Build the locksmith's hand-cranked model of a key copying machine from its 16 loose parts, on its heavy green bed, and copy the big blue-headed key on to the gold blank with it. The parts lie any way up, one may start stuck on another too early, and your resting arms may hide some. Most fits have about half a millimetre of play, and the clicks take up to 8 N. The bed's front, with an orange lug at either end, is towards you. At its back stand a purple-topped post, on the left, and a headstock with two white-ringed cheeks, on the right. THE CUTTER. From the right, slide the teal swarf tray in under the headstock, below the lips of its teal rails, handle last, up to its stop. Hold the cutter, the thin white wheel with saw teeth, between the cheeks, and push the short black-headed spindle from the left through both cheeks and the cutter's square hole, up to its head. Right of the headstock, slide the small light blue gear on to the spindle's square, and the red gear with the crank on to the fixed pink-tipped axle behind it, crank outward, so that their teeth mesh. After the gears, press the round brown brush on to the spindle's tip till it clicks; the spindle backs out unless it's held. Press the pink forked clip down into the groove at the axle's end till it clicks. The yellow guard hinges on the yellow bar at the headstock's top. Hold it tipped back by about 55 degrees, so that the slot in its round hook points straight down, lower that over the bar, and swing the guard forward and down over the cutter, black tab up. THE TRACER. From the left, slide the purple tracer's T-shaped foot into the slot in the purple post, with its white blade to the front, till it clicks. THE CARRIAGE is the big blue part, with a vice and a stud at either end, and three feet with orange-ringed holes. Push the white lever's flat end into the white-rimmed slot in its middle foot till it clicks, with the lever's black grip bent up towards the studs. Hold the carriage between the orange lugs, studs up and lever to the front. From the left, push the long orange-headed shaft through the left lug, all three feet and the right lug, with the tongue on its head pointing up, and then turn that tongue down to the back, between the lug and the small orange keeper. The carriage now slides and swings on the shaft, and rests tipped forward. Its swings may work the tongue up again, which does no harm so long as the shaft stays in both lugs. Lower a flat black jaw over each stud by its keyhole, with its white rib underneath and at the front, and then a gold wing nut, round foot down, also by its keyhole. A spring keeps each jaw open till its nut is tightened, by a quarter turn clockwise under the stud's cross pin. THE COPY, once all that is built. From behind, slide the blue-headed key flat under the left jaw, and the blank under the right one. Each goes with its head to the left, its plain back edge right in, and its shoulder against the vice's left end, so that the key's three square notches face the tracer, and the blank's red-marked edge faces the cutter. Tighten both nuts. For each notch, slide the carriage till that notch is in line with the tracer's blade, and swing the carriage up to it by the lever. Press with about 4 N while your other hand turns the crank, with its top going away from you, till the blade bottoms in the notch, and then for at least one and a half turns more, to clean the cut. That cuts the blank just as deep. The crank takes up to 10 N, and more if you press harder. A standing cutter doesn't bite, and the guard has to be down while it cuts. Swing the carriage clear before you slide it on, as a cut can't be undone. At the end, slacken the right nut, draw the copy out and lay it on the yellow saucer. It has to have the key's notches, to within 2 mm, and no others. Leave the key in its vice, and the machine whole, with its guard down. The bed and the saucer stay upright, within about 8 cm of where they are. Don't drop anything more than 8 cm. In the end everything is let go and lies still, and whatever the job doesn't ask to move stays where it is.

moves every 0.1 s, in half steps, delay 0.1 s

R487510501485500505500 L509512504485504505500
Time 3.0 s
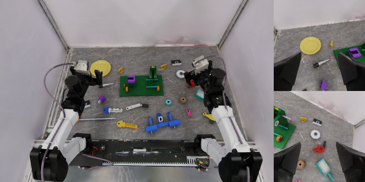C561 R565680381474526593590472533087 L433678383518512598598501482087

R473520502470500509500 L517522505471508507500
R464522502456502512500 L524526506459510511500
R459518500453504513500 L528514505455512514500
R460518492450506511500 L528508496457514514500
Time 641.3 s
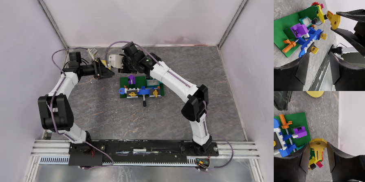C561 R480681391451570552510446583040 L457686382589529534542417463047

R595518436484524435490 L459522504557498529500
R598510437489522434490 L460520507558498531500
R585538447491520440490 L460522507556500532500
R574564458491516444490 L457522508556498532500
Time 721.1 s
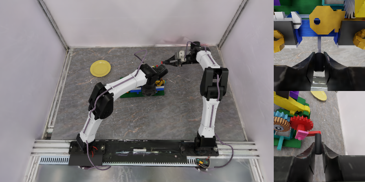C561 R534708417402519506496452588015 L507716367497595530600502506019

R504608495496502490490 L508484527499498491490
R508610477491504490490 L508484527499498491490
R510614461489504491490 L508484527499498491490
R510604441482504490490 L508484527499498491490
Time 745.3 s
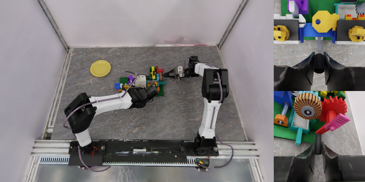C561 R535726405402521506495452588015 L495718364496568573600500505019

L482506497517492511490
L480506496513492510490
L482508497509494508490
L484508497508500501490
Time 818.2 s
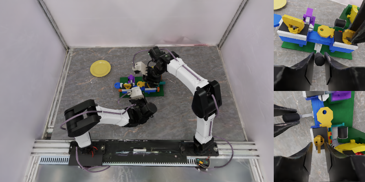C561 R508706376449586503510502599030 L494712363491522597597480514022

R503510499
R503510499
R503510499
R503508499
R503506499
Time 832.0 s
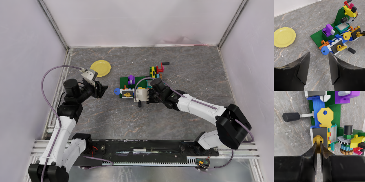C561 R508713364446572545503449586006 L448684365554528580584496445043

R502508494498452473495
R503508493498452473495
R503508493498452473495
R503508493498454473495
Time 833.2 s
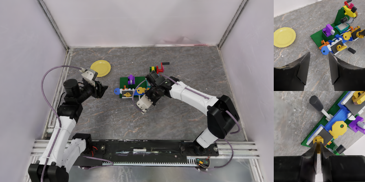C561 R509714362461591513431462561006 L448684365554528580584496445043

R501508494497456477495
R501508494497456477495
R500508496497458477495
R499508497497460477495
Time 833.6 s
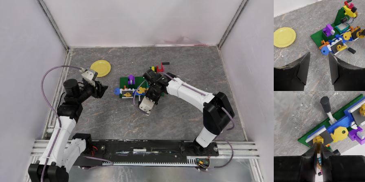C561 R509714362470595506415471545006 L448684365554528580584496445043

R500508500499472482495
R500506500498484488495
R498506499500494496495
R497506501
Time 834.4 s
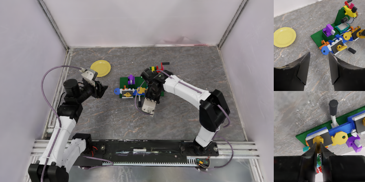C561 R510714362478598502407479531006 L447684365553528580584496446043

R497506501
R497504501
R497504501
R497504501
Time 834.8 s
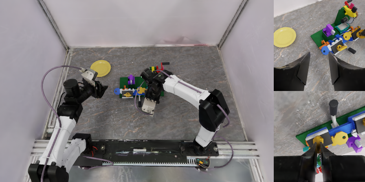C561 R510714362479598501407479531006 L447684365553528580584496446043

R497504501
R497504501
R497504501
R498504499
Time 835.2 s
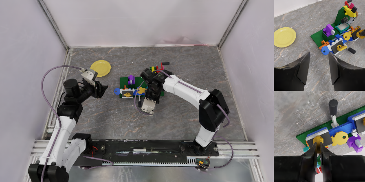C561 R510714362479598501407479532006 L447684365553528580584496446043

R497504501
R498504499
hold
R500504500500500500515
R501502498498498499515
R502502496498498499514
R501492498
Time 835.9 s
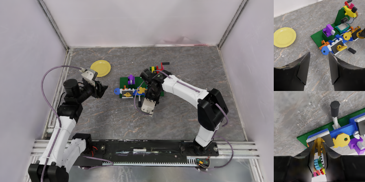C561 R510716362480598500407482533020 L447683365553528580584496446043

R498482499
R497482501
R497482501
R497482501
R498482499
R498484499
R497484501
R497486501
R497486501
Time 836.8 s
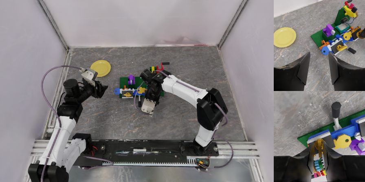C561 R510717361481598499407482533020 L447683365553528580584496446043

R497488501
R497494501
hold
hold
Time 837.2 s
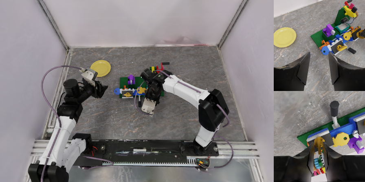C561 R510715361479598500407480532020 L447683365553528580584496446043

hold
R501482487 L500500500500500500518
R503464473 L500500500500500500518
R506448475498512506500 L500500500500500500514
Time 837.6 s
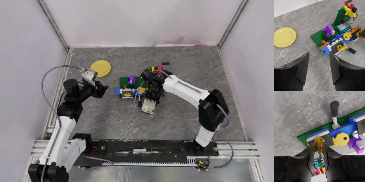C561 R510715361479598500407480532020 L447683365553528580584496446054

R509438480497524512500
R514452504496538520500
R514472519494546524500
R520490530491552527500
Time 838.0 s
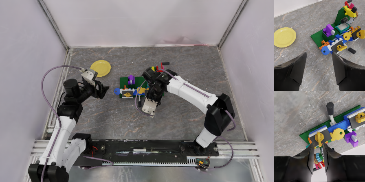C561 R511707357474597501410476537020 L447683365553528580584496446061

R523502538490556528500
R520506539489556530500
R515502541490556533500
R512496544492554534500 L500502500
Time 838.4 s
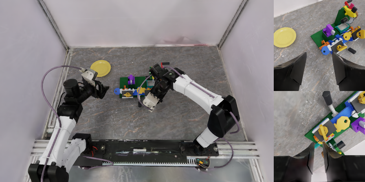C561 R516707361465594503425470558020 L447683365553528580584496446061

R512494542491554535500 L499502502499500502500
R514494543493554536500 L519506510498508514500
R517494542493552538500 L540512519497516527500
R516490544493552538500 L559516525496524540500
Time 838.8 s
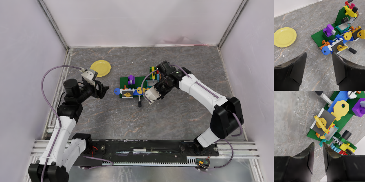C561 R520707365455589509445464576020 L448683365553529580584497445061

R516488544492552540500 L570518525496530546500
R516486544492550540500 L566524519497530549500
R517486542493550543500 L562524513500530550500
R519484543493548543500 L564522508502530551500
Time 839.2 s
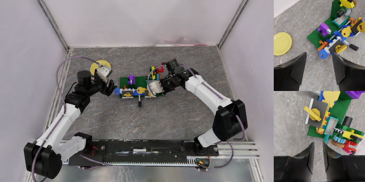C561 R525706370445582517470462587020 L459687369558542570574510433061

R520480541492548544500 L565526506502532551500
R521476542494546545500 L565530501504532552500
R524476541494546545500 L564530499505532550500
R525474539494544545500 L566532493505534550500
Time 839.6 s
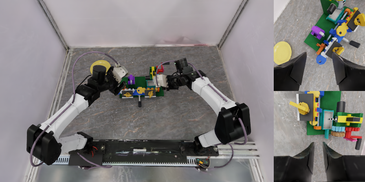C561 R530706373437573526496464593020 L471691371558554561558525422061

R525472539493542547500 L567530491508534549500
R528470536495542548500 L566530487508536549500
R531470535494540550500 L565530484508536547500
R533466529496538550500 L565530480508536547500
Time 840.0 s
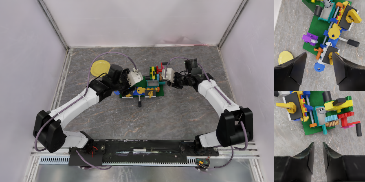C561 R536704376432563537522470593020 L483695370556564553536538415061

R533462529496538550500 L566532478511538546500
R520468526499526539500 L543524481507528534500
R521466522499524539500 L535528484507524529500
R524468521501524539500 L525528491506520527500
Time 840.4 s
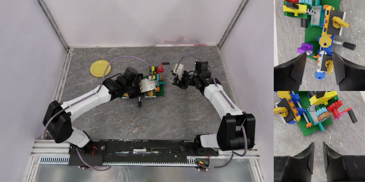C561 R542701378428552547543480588020 L493700367553571546514546412061

R525474517499522532500 L525522493506516522500
R527472514501520533500 L519524495502512516500
R522468514502518531500 L509522499501508509500
R525472513502516531500 L503520503499504506500
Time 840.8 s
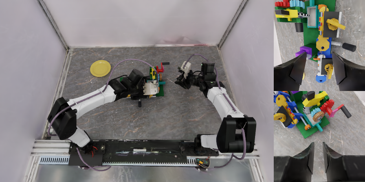C561 R546699379427544553554489583020 L496704367549575545506548413061

R521474511502514525500 L504518506
R517476511503512523500 L504518502
R516478509503510519500 L503514499
R518480508503510519500 L501510498
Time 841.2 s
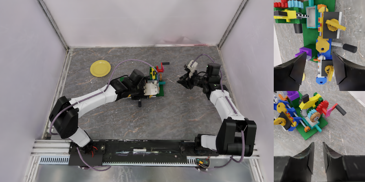C561 R549698378427537557561496579020 L496705367549575544505549413061

R520480509503510519500 L501510498
R518482508504510517500 L500510496
R512486507503506512500 L500510496
R507486509505504509500 L500510496
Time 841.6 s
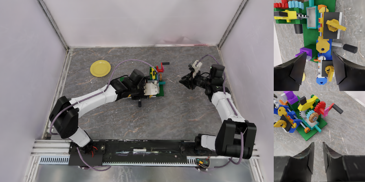C561 R551696378427533560564501577020 L497705367549575544504549413061

R504488510506502507500 L500510496
R504490510506502507500 L499508497
R506492511505504504500 L499504497
R506492511505504504500
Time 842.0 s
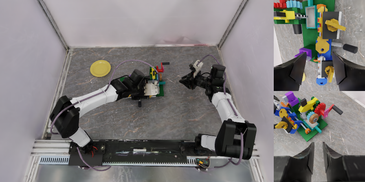C561 R551696378427531561564502577020 L497706367549575544503549413061

R504494510
R503496508
R502500505
hold
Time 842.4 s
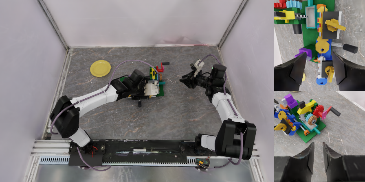C561 R552695379427529562565501576020 L497706367549575544503549413061

hold
R500504500
R501504498
R501506498
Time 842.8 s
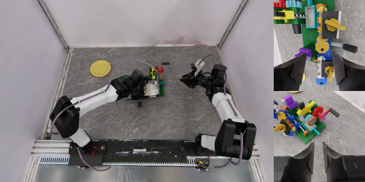C561 R552694380427528563566501576020 L496706367549576544503549413061

R501504498
R501504498
R499504497
R499504497
R498504499 L504516506
R500504500 L506528511503500499500
R500504500 L509538515
R500504500 L508532512
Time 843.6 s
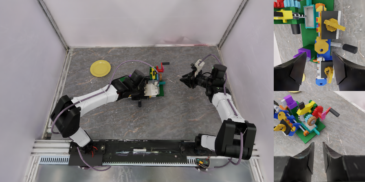C561 R552694379427528563566501575020 L497708367548576543502548412061

L510524513
L509516515506502496500
L506516516506502496500
L503518512
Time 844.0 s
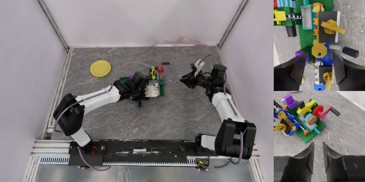C561 R552695379427529562566502575020 L498712368548576543502548412061

L501518513
L502516516
L502518516
L501518513
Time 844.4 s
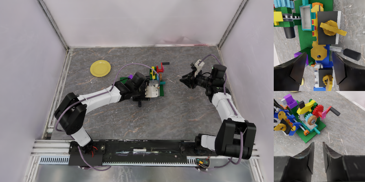C561 R552695379427529562566502575020 L498714369548576544502549413061

L501514509
L501508507
L501504507
L501504507
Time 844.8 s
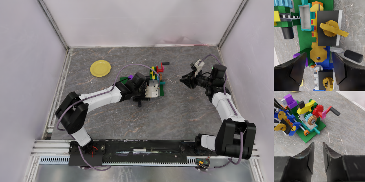C561 R552695379427529562566502575020 L498716370548576544502549413061

L500504504
L501504503
hold
hold
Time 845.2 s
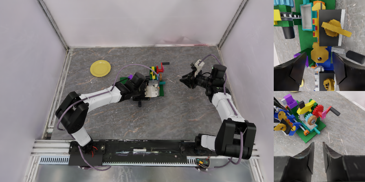C561 R552695379427529562566502575020 L498716371548575545502550414061

hold
hold
hold
L499502497497500501460
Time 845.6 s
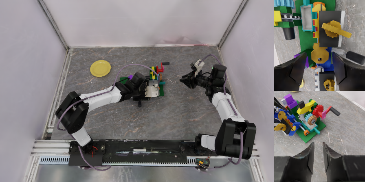C561 R552695379427529562566502575020 L498716371549575545502550414061

L499502497497500501460
L499502497497500501460
L499500497499500502461
L498500499499498502461
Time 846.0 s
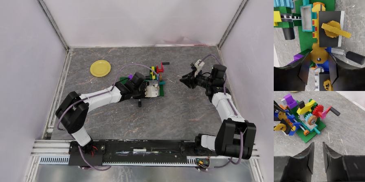C561 R552695379427529562566502575020 L498716371549575544502550413040

L498500499499498502461
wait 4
L497498501502500501490
L498494506504500500490
L495492511
L496488516
L495484522
L495480528
L495480528
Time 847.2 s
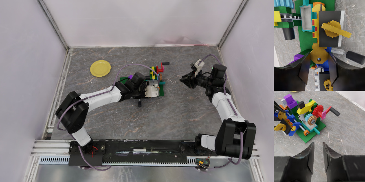C561 R552695379427529562566502576020 L498716371549575544502549413040

L496480524505500498490
L498482521508498497490
L498482521508498497490
L498482521508498497490
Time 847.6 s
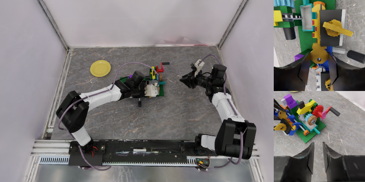C561 R552695379427529562566502576020 L498716372549576543501548413040

L498482521508498497490
L498484519508498497490
L501484518508498497490
L502486516506498496490
L503486514506498496490
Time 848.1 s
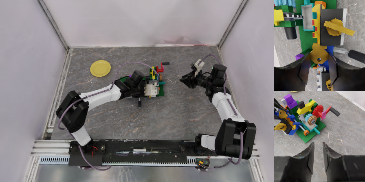C561 R552695379427529562566502576020 L497716373549576543501549413040

L502488512505498498490
L504490506
L506492502
L510496496
